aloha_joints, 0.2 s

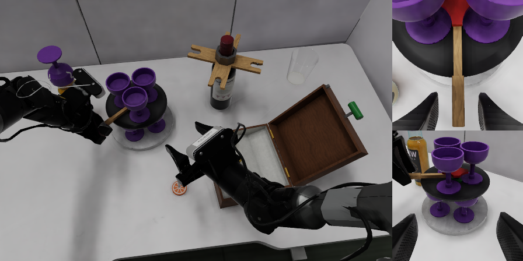R joints 52 101 -33 22 -46 -11, 313 -8 163, 77 57 -28, 59 -80 1, 70. L joints -9 104 -68 -29 39 64, 400 182 112, 28 -34 -90, -77 -63 0, 35. Camera 17 1 694, 51 -5 -86, -10 -99 0
[-0.164, 1.818, -1.183, -0.499, 0.683, 1.112, 0.36, 0.905, 1.769, -0.578, 0.391, -0.801, -0.194, 0.72]

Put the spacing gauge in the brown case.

[-0.164, 1.816, -1.180, -0.500, 0.679, 1.104, 0.00, 0.905, 1.769, -0.578, 0.391, -0.801, -0.194, 0.73]
